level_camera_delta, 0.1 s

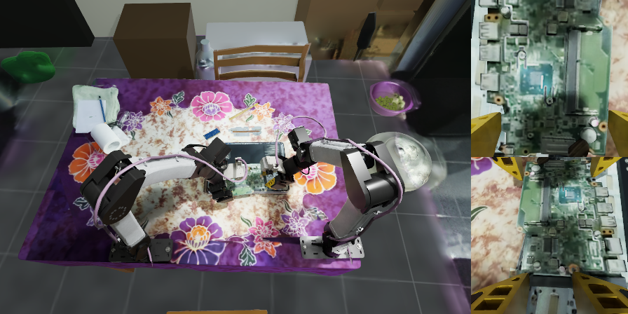R 108 847 389, -72 68 -13, -17 0 98, 37. L -35 855 375, 41 91 8, 18 0 -98, 94. Camera 896, -1 87 49, 100 1 0

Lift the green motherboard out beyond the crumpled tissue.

R500500500500500500489 L500502499499501500501
